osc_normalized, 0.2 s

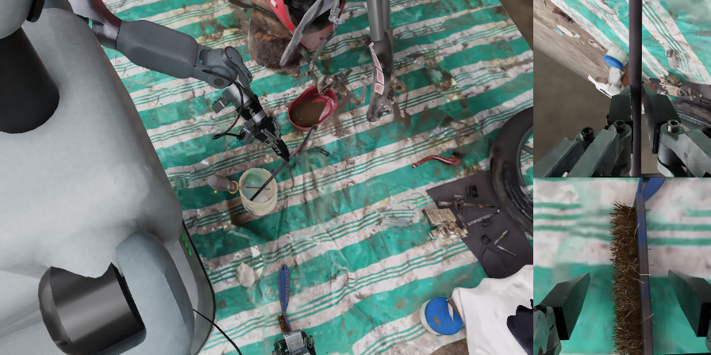R 170 -359 17, 6 49 -87, 99 -12 0, 66. L 377 46 212, 24 -84 -49, 71 50 -50, 10. Camera 125 -316 1150, 17 33 -93, 89 -46 0

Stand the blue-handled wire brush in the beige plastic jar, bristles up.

[0.003, 0.001, 0.001, 0.000, 0.000, 0.000, 0.47, 0.000, 0.000, 0.000, 0.000, 0.000, 0.000, 1.00]
